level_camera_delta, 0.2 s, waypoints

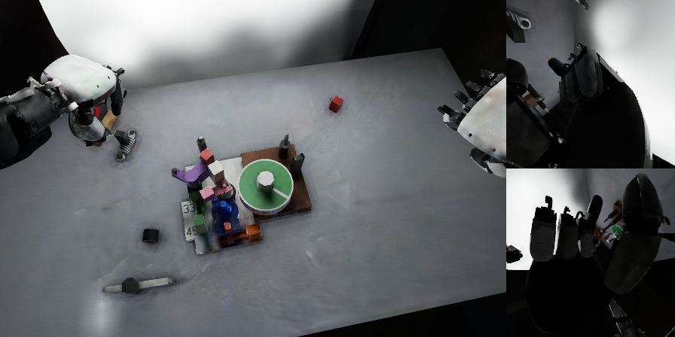R 321 421 251, -22 96 15, 63 26 -73, 35, tips 43 104 69, 46 44 74, 27 74 4, 40 74 -9, 51 73 -27. L -274 530 351, 53 85 -8, 26 -7 96, 31, tips 35 -102 70, 35 -44 71, 12 -75 5, 24 -77 -10, 38 -77 -26. Camera 640, 0 90 43, 100 0 0

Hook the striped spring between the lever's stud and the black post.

R500500500500500500505t500499500i500501500 L497519501497499503499i500500500
